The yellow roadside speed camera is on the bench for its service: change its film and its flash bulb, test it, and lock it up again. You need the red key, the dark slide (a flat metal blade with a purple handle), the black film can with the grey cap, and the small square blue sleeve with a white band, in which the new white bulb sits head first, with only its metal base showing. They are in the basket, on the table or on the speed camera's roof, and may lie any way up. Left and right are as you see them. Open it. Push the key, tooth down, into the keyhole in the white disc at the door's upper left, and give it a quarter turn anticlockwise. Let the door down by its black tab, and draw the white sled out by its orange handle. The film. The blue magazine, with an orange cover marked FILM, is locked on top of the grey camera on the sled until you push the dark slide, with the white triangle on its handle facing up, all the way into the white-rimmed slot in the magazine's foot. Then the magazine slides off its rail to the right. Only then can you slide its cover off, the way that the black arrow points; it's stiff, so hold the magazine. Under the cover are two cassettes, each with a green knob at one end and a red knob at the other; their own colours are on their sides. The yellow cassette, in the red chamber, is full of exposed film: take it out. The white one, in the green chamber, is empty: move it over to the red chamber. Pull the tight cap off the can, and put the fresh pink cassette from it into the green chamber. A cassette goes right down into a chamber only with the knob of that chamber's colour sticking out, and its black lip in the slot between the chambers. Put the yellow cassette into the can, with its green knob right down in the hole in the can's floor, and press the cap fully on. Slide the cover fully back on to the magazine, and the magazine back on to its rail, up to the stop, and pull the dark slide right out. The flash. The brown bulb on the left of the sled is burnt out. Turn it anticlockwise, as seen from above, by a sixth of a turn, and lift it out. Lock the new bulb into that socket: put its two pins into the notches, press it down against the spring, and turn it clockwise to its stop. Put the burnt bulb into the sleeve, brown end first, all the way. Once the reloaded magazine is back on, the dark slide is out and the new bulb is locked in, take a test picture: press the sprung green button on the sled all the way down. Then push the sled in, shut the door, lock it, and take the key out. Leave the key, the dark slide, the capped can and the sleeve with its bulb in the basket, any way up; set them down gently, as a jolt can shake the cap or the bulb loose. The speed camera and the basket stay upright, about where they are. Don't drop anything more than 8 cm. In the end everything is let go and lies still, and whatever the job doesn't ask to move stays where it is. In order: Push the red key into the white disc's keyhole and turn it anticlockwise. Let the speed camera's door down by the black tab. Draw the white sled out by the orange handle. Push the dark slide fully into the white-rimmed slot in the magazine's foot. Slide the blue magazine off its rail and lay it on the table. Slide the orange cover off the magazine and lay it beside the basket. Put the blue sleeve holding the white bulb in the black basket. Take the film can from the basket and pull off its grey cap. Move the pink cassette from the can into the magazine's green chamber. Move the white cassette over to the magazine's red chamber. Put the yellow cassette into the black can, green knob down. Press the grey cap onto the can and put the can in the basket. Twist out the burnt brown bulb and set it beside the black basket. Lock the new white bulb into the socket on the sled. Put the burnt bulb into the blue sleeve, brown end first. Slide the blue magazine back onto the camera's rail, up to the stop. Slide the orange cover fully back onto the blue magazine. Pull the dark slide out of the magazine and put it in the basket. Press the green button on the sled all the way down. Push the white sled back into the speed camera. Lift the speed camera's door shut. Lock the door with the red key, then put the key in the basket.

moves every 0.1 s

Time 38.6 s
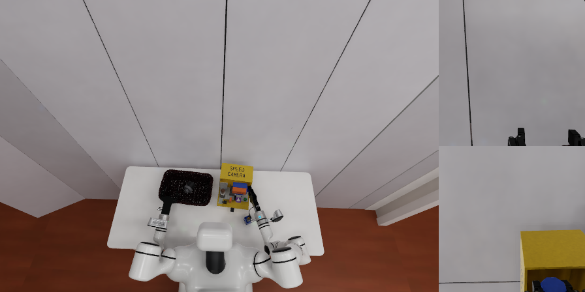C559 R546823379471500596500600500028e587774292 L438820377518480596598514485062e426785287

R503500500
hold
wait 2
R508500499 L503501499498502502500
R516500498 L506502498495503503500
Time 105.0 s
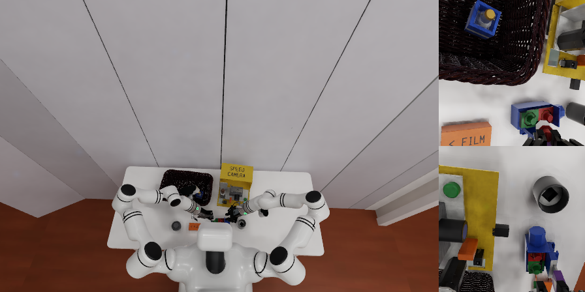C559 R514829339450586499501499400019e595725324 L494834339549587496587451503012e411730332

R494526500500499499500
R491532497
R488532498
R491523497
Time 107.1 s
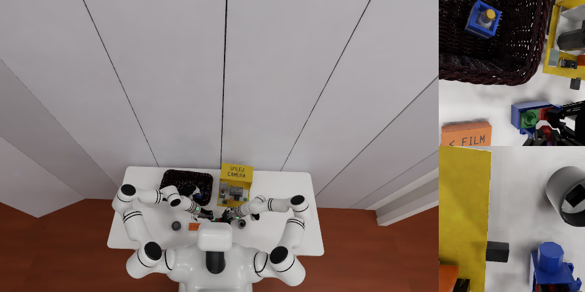C559 R507848339450587498503499400012e586741326 L494834339549587496587451503012e411730332

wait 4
R500494500
R500487500
R500481502
R501479502
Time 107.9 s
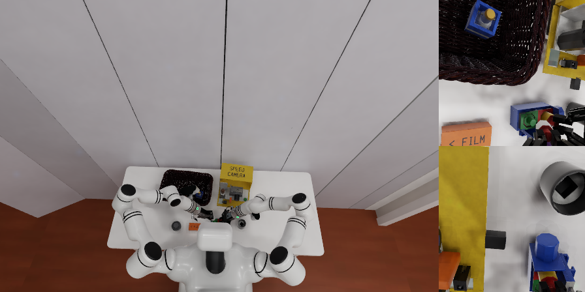C559 R506843338450587498502498400012e587736326 L494834339549587496587451503012e411730332

R504475502501501500490
R508471503
R530480504502509499490
R549490502501518498490
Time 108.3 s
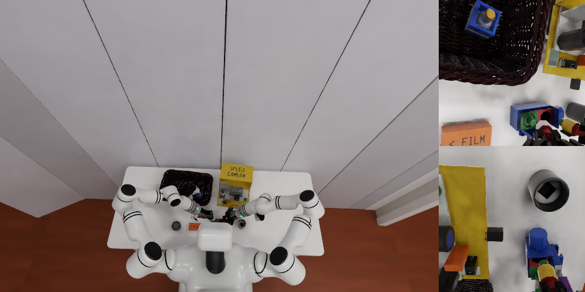C559 R514834337450587502491498400012e594727324 L494834339549587496587451503012e411730332

R562497500502519498490e549487465
R561496503503520500490e555498452
R549505499501515499490
R530508499500508500490
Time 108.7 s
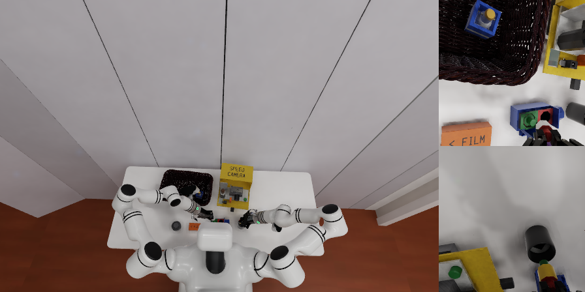C559 R534834336453587515469500405012e609725310 L494834339549587496587451503012e411730332

R509502501500504501490
R505501501e504502495
hold
hold
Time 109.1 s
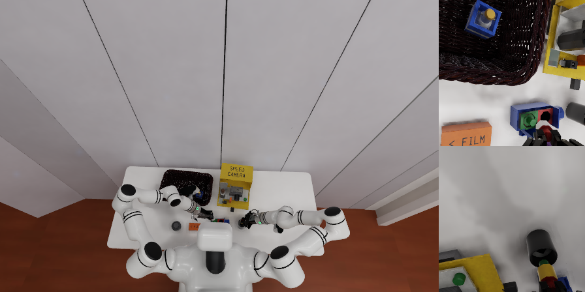C559 R536835336454587516466500406012e610725308 L494834339549587496587451503012e411730332

hold
hold
R500501499501498502490
R499502499501497504490
R501503503
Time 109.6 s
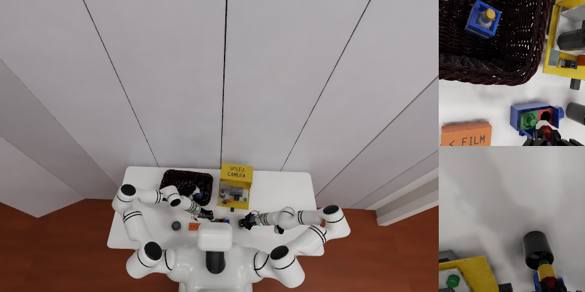C559 R536836335451586515469499405012e609724310 L494834339549587496587451503012e411730332

R499503505
R500505502
R500507500
R500507500
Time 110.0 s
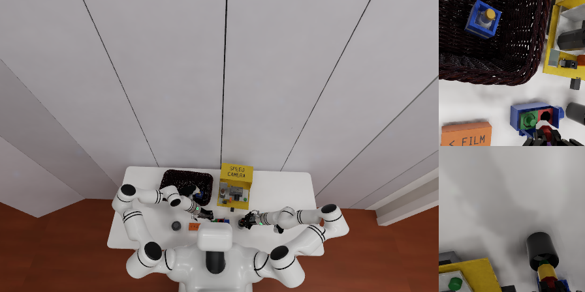C559 R536838336451585516469499405012e609725311 L494834339549587496587451503012e411730332

R499506500
R500506500
R500506501
R500506500
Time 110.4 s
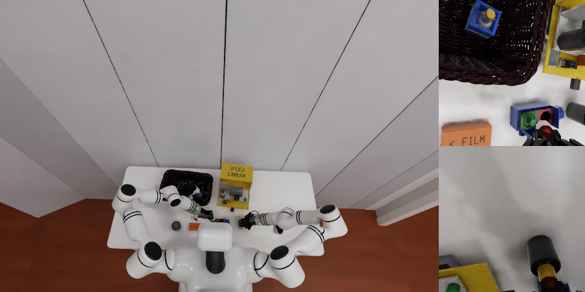C559 R536840336450585516469499405012e608727311 L494834339549587496587451503012e411730332

R500506500
R500506500
R500506500
R500507499
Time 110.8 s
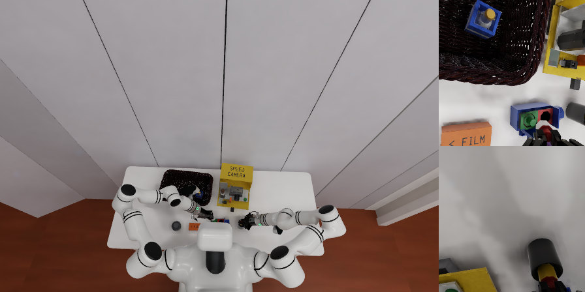C559 R536842336450585516469499405012e608729311 L494834339549587496587451503012e411730332

R500507500
R501506499
R500505500
R500504500
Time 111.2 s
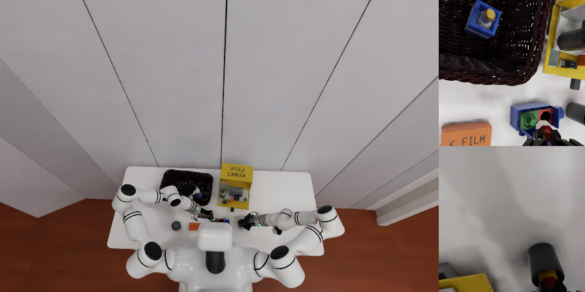C559 R536844336450585516469499405012e607730311 L494834339549587496587451503012e411730332

R500504500
R501504500
R501502500
hold
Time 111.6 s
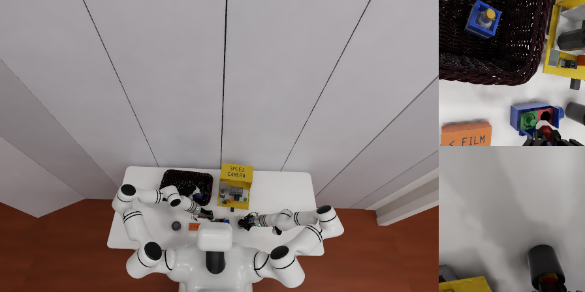C559 R536845336450585516468499405012e607731312 L494834339549587496587451503012e411730332

hold
hold
R501501500501500500514
R501501500501500500506
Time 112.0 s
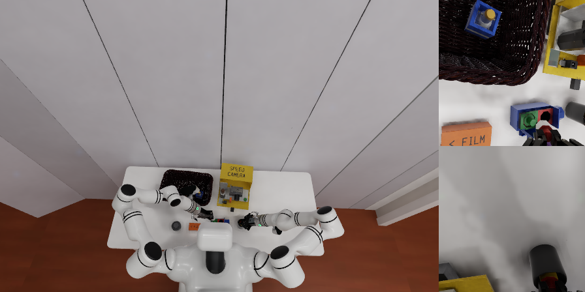C559 R536845336450585517469500405014e607732311 L494834339549587496587451503012e411730332

R501501498e499499501
Re498498503
R498498503
hold
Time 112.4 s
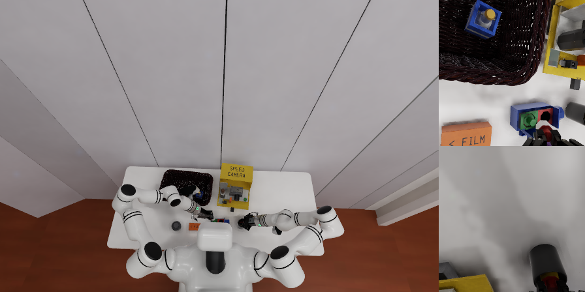C559 R536845336450585517469501405018e607731311 L494834339549587496587451503012e411730332

R501501498
R500493499 L500498503501500505490
R500486500 L501496506501500510490
R501483502 L512495508502502518490
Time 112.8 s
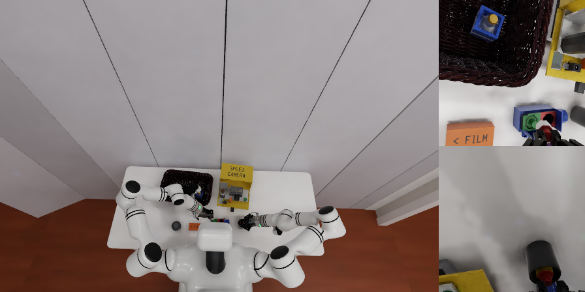C559 R535842335450585516469500405018e608729310 L494834341539592497592461506012e420726336

R502483503 L517498507501502524490
R502490502 L531503499502505525490
R502497502 L537512487500503526490
L530515483500504518490
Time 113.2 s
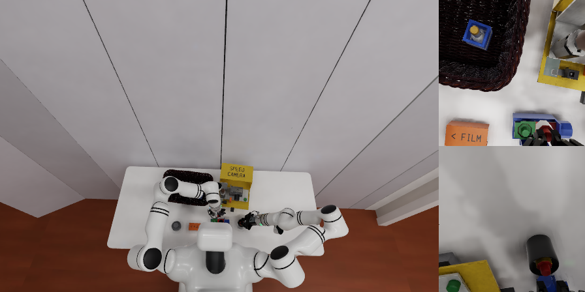C559 R536839335450585516469500405018e609726310 L505836342506600500600494504012e454722339

L518515484499503510490
L504509493499501505490
L502503496
hold
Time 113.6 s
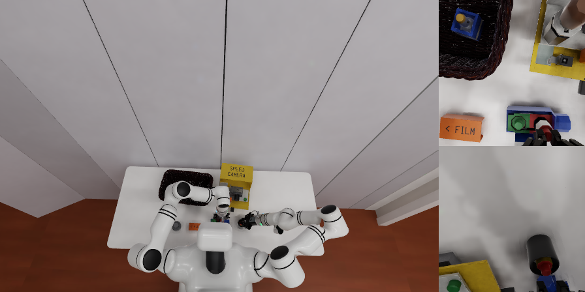C559 R536838336450585517469500405018e609726310 L507839339499600499600501502012e464726337

hold
hold
L500501498
L500502496498501500490
L500504497
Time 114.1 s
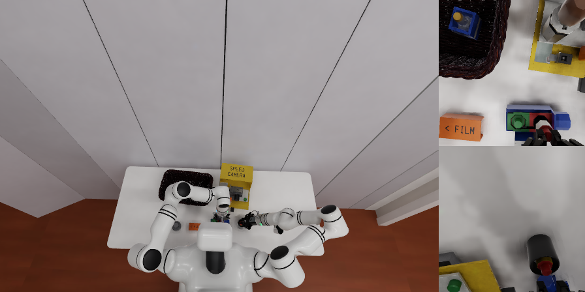C559 R536838336450585517469500405018e609726310 L507839338500600498600501501012e464726337

L499506500
L499506499
L500506500
L500506500
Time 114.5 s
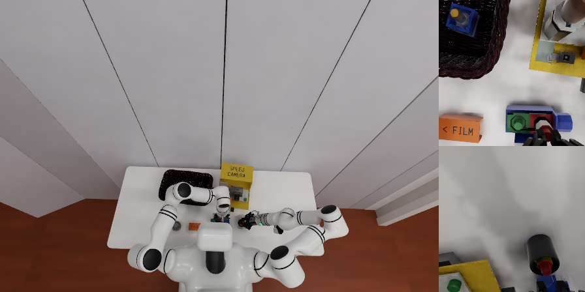C559 R536838336450585517469500405018e609726310 L507842338499600497600501501012e465728336

L499506500
L499506500
L500507501
L500507500
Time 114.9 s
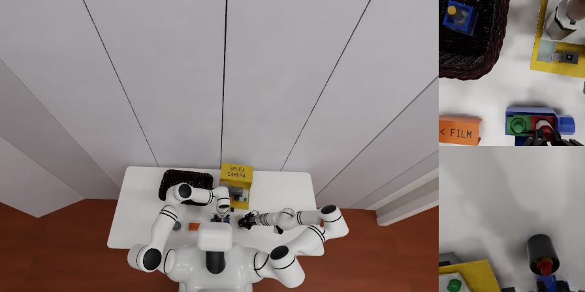C559 R536838336450585517469500405018e609726310 L507844338499600497600501501012e465730336

L500506500
L500506500
L499506500
L499507500
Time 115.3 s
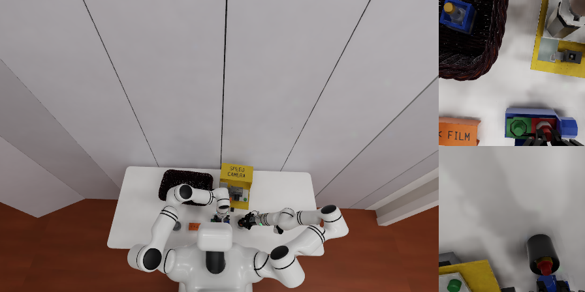C559 R536838336450585517469500405018e609726310 L507846338499600497600501501012e465731336

L500507500
L500506500
L500505500
L499504500
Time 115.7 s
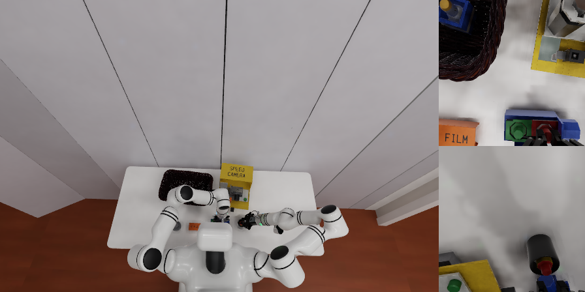C559 R536838336450585517469500405018e609726310 L507848338499600497600501501012e466733335

L499504500
L499504501
L500503501
hold
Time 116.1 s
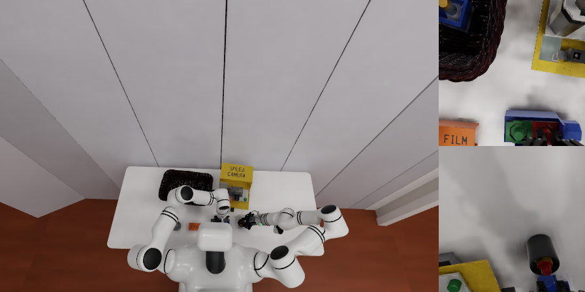C559 R536838336450585517469500405018e609726310 L507849338499600497600501501012e466734335

L500500500
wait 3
L500500500500500500514
L500500500500500500506
hold
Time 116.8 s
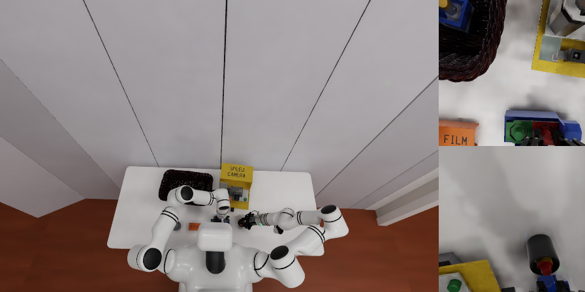C559 R536838336450585517469500405018e609726310 L507849338499600497600501501019e466733335

hold
hold
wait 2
L500492500
L500483500
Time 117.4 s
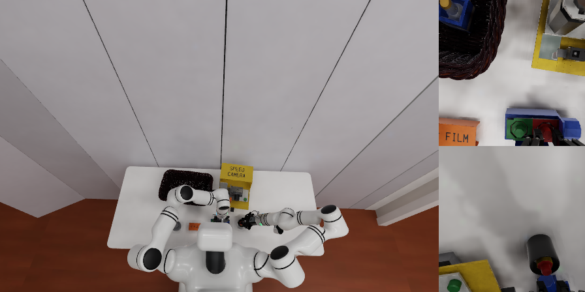C559 R536838336450585517469500405018e609726310 L507847337499600497600501501018e464732336

L486480503499494498525
L470482505497489495525
L452485508496483493516
L443486509494478492500
